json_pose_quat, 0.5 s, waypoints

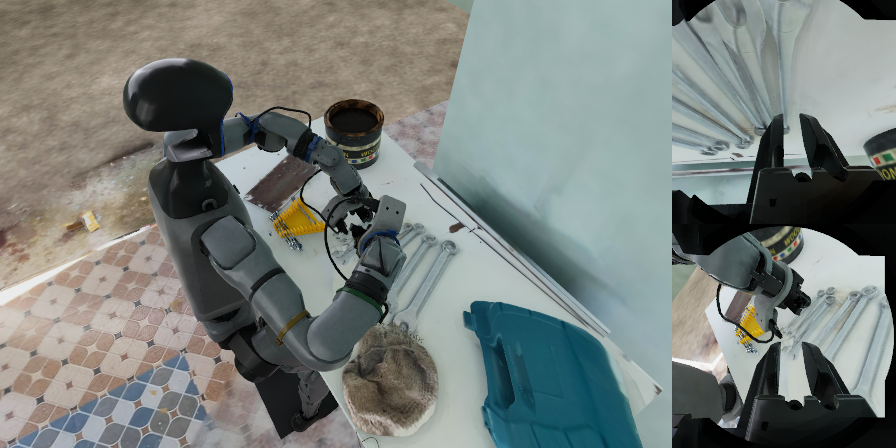R 249 -123 124, 29 74 -61, 69 -60 -40, 23. L 336 -20 18, 36 -2 -93, 8 100 1, 18. Camera -66 -517 783, 34 53 -78, 84 -54 0
{"right": {"position": [0.249, -0.123, 0.124], "rotation": [0.336, -0.849, -0.292, -0.284], "gripper": 0.023}, "left": {"position": [0.336, -0.020, 0.018], "rotation": [0.184, 0.041, 0.982, -0.004], "gripper": 0.018}}

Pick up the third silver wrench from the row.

{"right": {"position": [0.248, -0.123, 0.124]}, "left": {"position": [0.338, -0.025, 0.022], "rotation": [0.187, 0.048, 0.981, -0.011]}}
